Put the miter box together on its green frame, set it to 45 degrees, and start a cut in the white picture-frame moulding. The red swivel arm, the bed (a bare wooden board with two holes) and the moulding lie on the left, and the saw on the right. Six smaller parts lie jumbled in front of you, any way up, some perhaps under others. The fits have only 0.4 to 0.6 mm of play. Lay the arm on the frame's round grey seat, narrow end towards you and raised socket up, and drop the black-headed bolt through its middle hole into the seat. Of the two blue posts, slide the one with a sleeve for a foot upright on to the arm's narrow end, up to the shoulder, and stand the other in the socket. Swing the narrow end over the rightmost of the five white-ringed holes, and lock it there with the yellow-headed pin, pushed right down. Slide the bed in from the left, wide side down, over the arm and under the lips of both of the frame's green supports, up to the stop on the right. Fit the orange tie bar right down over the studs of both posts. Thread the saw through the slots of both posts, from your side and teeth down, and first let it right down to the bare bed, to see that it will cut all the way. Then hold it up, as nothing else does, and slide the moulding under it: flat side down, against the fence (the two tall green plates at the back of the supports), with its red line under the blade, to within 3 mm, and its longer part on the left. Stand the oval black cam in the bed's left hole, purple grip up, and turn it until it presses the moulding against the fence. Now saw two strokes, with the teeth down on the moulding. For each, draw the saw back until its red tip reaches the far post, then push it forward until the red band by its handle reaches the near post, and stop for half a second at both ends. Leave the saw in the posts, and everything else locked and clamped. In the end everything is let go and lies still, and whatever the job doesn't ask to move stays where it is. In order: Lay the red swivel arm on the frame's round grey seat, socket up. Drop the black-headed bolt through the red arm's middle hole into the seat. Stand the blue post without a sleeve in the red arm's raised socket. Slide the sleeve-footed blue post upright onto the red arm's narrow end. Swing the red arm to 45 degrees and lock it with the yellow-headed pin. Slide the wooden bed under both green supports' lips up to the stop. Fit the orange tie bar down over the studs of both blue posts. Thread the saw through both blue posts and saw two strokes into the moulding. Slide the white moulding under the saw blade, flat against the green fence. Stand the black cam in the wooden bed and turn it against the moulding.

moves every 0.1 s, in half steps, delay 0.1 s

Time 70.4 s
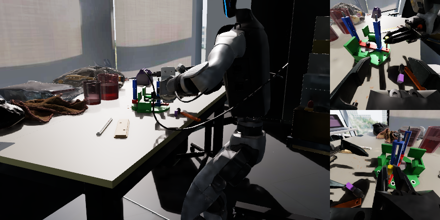C515 R502562547405522479478499598010e584545582 L506562530497535594600501503081e529531447

R503506499
R503506499
R501506498
R501506498
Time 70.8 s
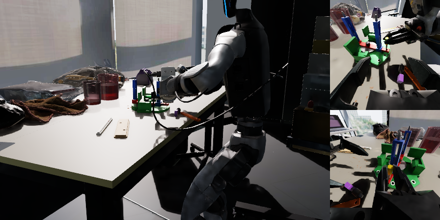C515 R502563547405522479478499598010e584545582 L506562530497535594600501503081e529531447

R503508499
R503510499
R501508498
R502508501
